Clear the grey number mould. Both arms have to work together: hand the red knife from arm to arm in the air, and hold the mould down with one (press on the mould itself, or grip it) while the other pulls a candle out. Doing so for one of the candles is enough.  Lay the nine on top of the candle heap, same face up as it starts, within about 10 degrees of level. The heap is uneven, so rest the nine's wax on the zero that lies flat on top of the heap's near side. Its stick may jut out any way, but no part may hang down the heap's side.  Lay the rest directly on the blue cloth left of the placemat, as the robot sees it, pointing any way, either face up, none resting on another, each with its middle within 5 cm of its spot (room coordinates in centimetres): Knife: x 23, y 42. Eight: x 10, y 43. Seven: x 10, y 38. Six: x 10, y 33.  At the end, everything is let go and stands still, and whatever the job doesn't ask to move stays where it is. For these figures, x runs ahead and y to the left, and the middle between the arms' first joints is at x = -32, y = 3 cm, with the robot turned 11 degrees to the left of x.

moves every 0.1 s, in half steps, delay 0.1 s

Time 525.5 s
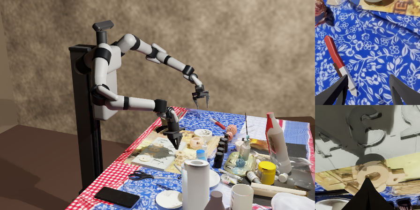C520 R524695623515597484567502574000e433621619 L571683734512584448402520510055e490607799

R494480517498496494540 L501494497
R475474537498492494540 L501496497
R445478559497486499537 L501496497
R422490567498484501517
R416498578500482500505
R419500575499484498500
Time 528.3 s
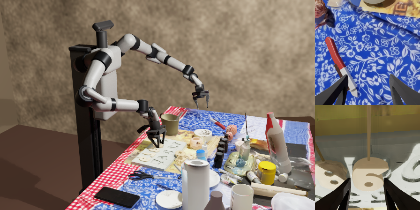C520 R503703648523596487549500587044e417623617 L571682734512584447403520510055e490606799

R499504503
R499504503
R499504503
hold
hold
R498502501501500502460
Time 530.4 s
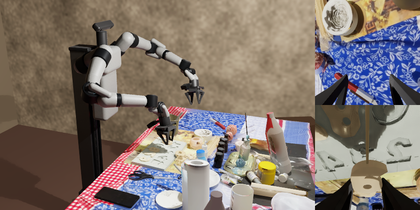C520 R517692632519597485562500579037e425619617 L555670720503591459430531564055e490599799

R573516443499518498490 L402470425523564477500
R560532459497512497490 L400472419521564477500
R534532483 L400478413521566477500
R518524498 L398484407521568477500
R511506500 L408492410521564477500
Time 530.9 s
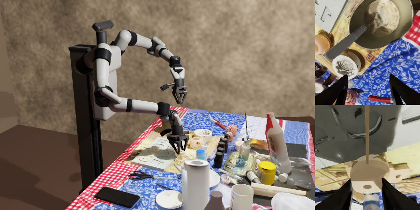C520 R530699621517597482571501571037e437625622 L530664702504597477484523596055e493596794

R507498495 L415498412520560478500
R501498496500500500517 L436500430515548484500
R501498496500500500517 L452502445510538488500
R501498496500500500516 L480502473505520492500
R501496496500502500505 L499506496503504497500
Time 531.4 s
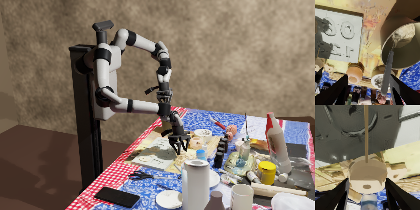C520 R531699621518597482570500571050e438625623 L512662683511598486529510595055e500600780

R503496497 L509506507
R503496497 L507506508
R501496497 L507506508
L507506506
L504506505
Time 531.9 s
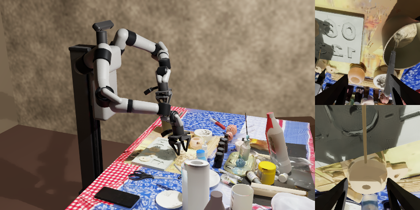C520 R531699621518597482571500571052e438625623 L512663683512598486530510595055e500600779

L503504503
hold
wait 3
R502488499
R501478496
R494464489502500499460
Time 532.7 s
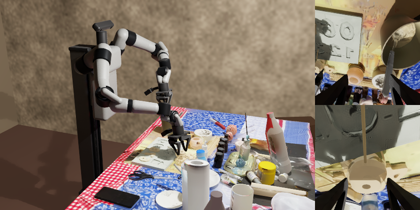C520 R531698621517597482571500571052e437625622 L512663683512598487530509595055e500600779

R486448480504500499460
R452466467512502498460
R419490459522506496481 Le501486496
R393514452526508497500 L487508477e508496476
R383524453528508500500 L475510449
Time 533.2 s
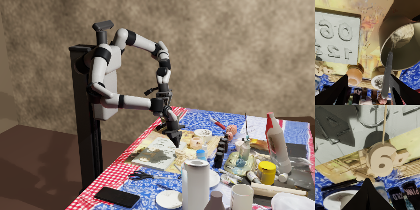C520 R521690615522597494572488568000e427618616 L513664684512599488530507595055e501600777

R389518460530508500500 L452522411499508498500
R396510459528508496500 L439532390504514499500
R407530466523506498500 L434544373503516497500e513532367
R415554476517504500500 L432552367503518497500e501526357
R447562494511502500500 L441556375502520495500
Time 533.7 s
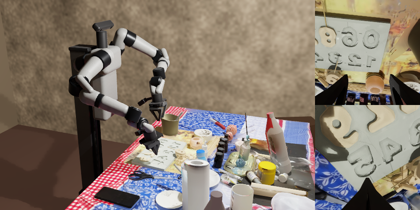C520 R497694606525596515576471558000e411609612 L503674662514599492536502593055e503607757

R465564502 L450552376502520495500
R482542504 L459556411502516499500
R492528507 L465556440499510503500
R494516502 L481530471e486506469
R496512499 L490512489e495494487
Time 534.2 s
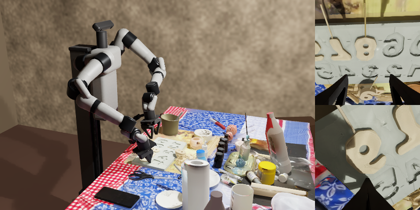C520 R491704606525595519576469557000e409613612 L496687640517598492546499589055e499614732

R496510499 L492500496
R494510500 L501496496
R494510500 L499496496
R494510500 L497498497
R494512500
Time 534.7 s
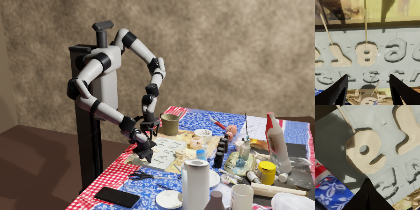C520 R491704606525595519576469557000e409613612 L495688640516598492546499589055e499614731

R494512500
R496510499
R494510500 L499520498
R494510500 L497542497
R496510499 L495562498
R496510499 L489572498
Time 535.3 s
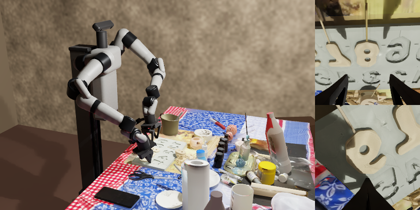C520 R491704606525595519576469557000e409613612 L496693640518598491546500589055e498615730

R494510500 L490558497
R494510500 L493542498
R496510499 L492522496
R494510500 L491510499
R494510500 L491504499
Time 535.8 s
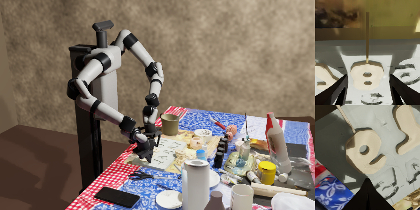C520 R491704606525595519576469557000e409613612 L496703639517598492545500589055e495620728

R494510500 L492502501
R494510500 L494504500
R494512500 L494504500
R494512500 L494502502
R494510500
R496510499
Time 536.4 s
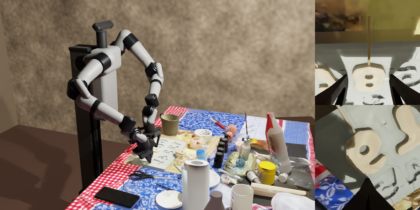C520 R491704606525595519576469557000e409613612 L495703639517598492546500589055e495620727

R496510499
R494510500 L498504501
R494510500 L500506500
R494512500 L497504499
R494510500
R496510499
R496508499
R496510499
R496510499
R496510499
R496510499
R496510499
R496510499 L501500502
R496510499 L501498502500500500460
R496510499 L501500502500500500460
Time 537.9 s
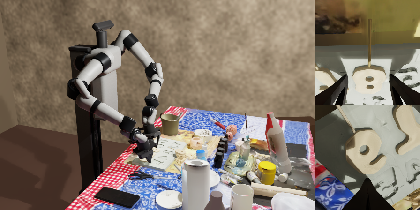C520 R491704606525595519576469557000e409613612 L495704639517598491546500589055e495620727

R494510502 L500498500500500500460
R496506501 L500498500500500500460
R496506501 L500498500500500500460
R496506501 L502490499
R496506501 L504484501
R496506501 L508474504
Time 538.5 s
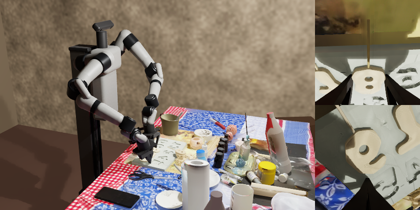C520 R491704606525595518576469557000e409613612 L495704639517598491546500589042e495620728

R496506501 L504466505
R496506501 L509442514
R496506501 L521420522
R496506501 L535394538501496496490
R496506501 L545380552501494496490
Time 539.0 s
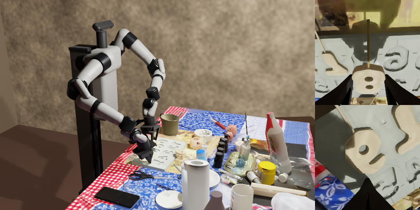C520 R491704606525595518576469557000e409612612 L495691643515599491547501588042e499614734

R490486497 L558386572501492497490
R485464493 L570398587501488496490
R475442484501502502540 L577418606502488495490e511416600
R473426474500502500540 L577428612503488497490e500416600
R467420461497504499540 L582438615501488497490
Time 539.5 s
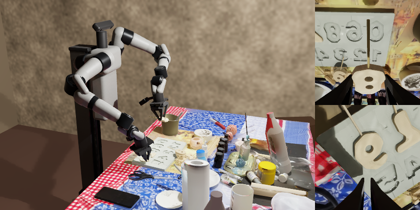C520 R487698604524595519577469556018e407606612 L508668663515599493540500592042e504598754

R456426454497506499521 L581448617499488498490
R446434452500508500508 L583464621501488497490
R446434452500508500500 L581472622501488496490
R448432451500508500500 L578482620499488498490
R448432451500508500500 L579490622499490498490
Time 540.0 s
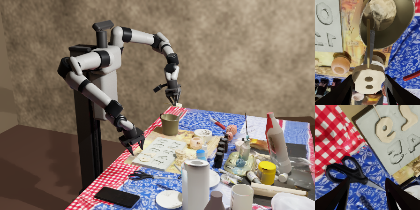C520 R476682593526595517580469551048e402588612 L527659692516599495530500595042e499586777

R454444457500506500500 L581502622499490498490
R464454464500506500500 L585514627501486497490
R481472483 L579528622501486497490
R493486498 L574540620502488499490
R499492504 L570554615502488499490
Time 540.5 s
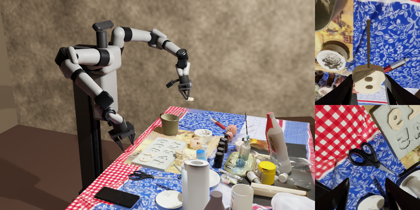C520 R467672585526595515583470547048e400578615 L547662721518598496522500597042e493583790

R501494504 L566564610500488500490
R502494506 L555584599501490502490
R502494506 L553596591501490502490
R501494502 L539612571
L525622546
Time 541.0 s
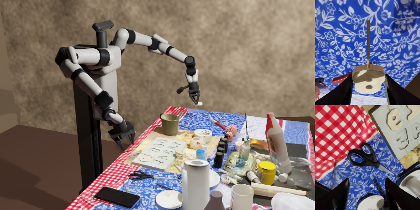C520 R467672585527595515583469547048e400578615 L563681749520598499513499599042e494592792

L513608525
L508590516
L508558505
L508536499
L507514495
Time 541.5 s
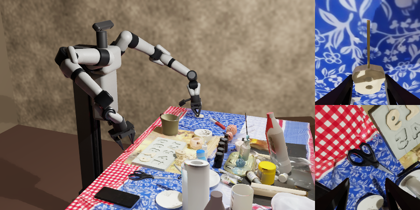C520 R467671585527595516583469547048e400578615 L567704756518598499513499599042e497607787

L503502497
L503496497
L506496498
L506496498
L504496499
hold
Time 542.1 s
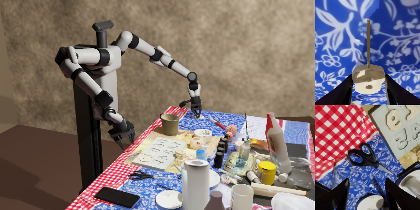C520 R467671585527595516583469547048e400578615 L567705755518598498513499599042e497608786

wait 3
L502498499500498500520
L502498499500498500520
L500500500500500500518
hold
hold
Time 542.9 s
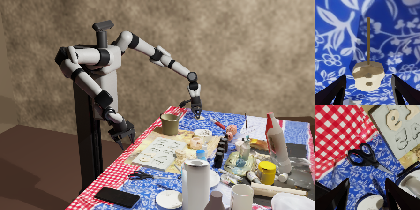C520 R467671585527595516583469547048e400578615 L567705755518598498513500599060e497608787

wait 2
L501488504
L505476507
L503456508
L505432507
L486404484
L462392465
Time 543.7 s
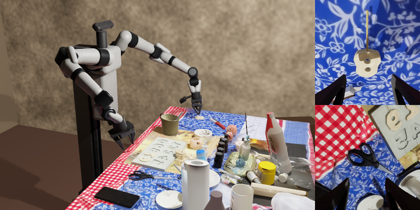C520 R467671585527595516583469547048e400578615 L566696755517599497512500599060e496602789

L442396436501502497476
L438404423501502496476
L425426406499504498487
L424442398501504497500
L421458388501504497500
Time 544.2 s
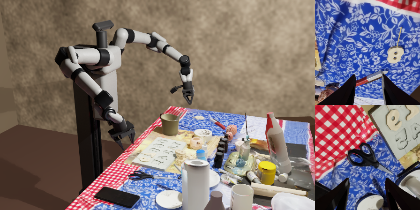C520 R467671585527595516583469547048e400578615 L550675736517598497515500599035e491587794

L419466383499506498500
L417476377498506501500
L415482373498506501500
L415490373
L412496370500506500500
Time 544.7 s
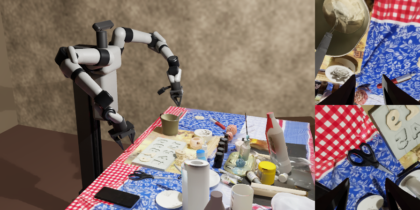C520 R467671585527595516583469547048e400578615 L530668707518598498517499599035e495587787

L413500368500508500500
L411504367498508501500
L411512368498508501500
L415520372499506503500
L419528372501504502500
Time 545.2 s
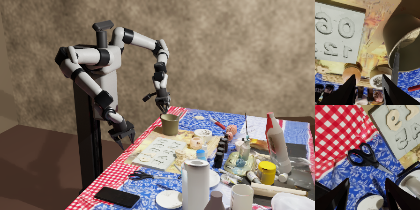C520 R467671585527595516583469547048e400578615 L510668675519598496521500598035e503596765

L421530371500506500500
L420536368499508503500e483526361
L424542368499506503500e470520360
L439552375
L446556381
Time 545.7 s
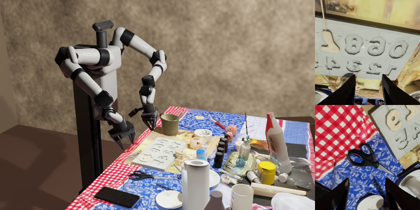C520 R467671585527595516583469547048e400578615 L495678647519598498524498597035e501605736

L461556410
L470552436
L482526464
L490510489
L492500496
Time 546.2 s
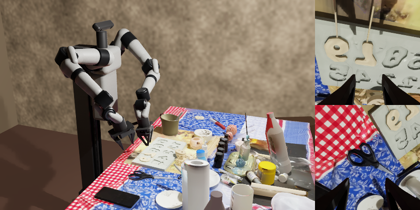C520 R467671585527595516583469547048e400578615 L489690627519598496524499597035e491613716

L496502499
L496502499
L496502499
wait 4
L497518499
L497538497500502500500
L497556499
L504564499500500500500
L502552499
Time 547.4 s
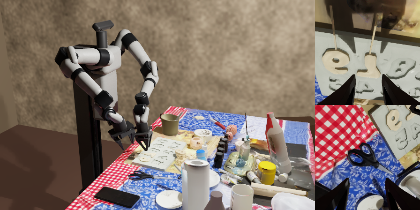C520 R467671585527595516583469547048e400578615 L488698626519598495526500596035e489616715

L503536501
L504516499
L503506501
hold
L504502501
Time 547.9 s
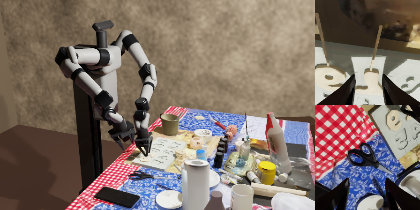C520 R467671585527595516583469547048e400578615 L488704626518598494527500596035e486619713

L504502501
L504502501
L503502501
L503502501
L503500503
L503500501
hold
L501500504
L505500507
L501498504500502500464
L501500504502502499464
